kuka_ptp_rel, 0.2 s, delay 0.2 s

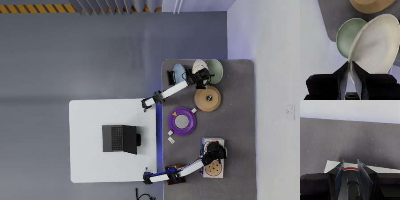R joints 27 140 137 -41 15 14, 595 -63 151, 73 7 -68, 9 -100 0, 26. L joints 28 110 118 -58 5 116, 455 512 265, 60 21 -77, -80 9 -59, 7. Camera 63 333 2005, -1 0 -100, 100 -2 -1

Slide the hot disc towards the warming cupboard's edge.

R: PTP_REL {A1 -0.11, A2 0.02, A3 -1.88, A4 2.04, A5 -0.07, A6 -0.06}
R: GRIP(25.1)
L: PTP_REL {A1 0.03, A2 -0.65, A3 -1.80, A4 0.98, A5 -0.17, A6 0.67}
L: GRIP(0.0)
